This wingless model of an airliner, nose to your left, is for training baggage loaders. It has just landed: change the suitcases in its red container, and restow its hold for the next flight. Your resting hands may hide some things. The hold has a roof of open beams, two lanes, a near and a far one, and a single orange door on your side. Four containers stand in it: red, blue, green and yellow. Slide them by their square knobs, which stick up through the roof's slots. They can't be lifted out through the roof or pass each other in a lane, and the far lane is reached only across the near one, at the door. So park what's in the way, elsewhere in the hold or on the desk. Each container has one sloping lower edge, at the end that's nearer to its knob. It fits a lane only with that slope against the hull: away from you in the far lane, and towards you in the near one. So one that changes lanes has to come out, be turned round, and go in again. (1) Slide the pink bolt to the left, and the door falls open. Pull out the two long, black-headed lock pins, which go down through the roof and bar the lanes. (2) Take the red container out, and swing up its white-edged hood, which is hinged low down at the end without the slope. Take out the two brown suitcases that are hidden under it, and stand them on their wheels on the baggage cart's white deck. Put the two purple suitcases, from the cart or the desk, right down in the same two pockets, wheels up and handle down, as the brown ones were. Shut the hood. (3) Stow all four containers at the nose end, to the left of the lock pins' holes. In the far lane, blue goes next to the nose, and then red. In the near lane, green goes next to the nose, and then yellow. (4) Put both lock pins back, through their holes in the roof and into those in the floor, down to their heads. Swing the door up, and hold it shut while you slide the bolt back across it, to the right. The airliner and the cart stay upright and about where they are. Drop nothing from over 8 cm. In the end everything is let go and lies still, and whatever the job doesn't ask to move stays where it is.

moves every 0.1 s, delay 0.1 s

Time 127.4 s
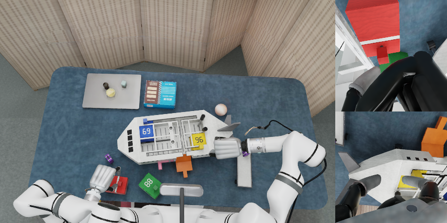C567 R557788328488596524404495473034e604695302 L448801300547588503527482595034e401725275

R447509468495486496500 L488499525515510523500
R446509469495486497500 L491500523513509520500
R446510468495487497500 L495499515510506515500
R446511469496487497500 L498499508507504510500
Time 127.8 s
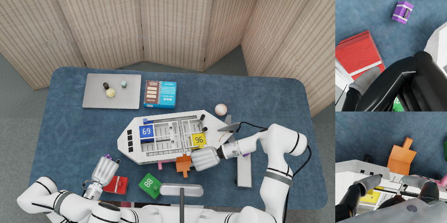C567 R535793315489598514411497455034e591693309 L444800310518596519546475585034e403726278

R446511469495487497500 L499500503503502504500
R446511468495487497500 L500499502
R447512469496486497500
R447514469495485497500 Le497497496
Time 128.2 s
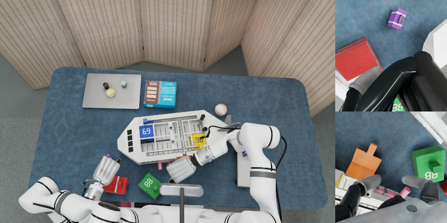C567 R512798303492600505420497440034e573697313 L444800311513597522550474582034e403728278

R450516471495485498500 Le497497495
R455517472495485498500
R473518481497489498500
R487517490498492499500
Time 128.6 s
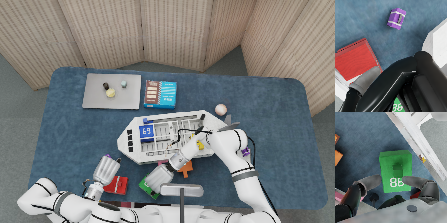C567 R495804294496600496432495427034e554706313 L444800311513596523550474582034e402727277

R497511496499496499500
R499504498
hold
hold
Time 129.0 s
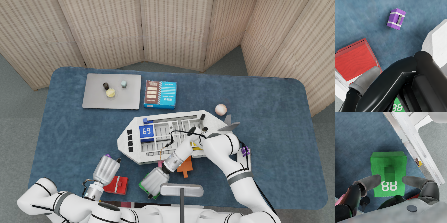C567 R491808292497600494437494423034e549712311 L444800311513596523550474582034e402727277

hold
R500505500
R500511500
R501514500
R501514500
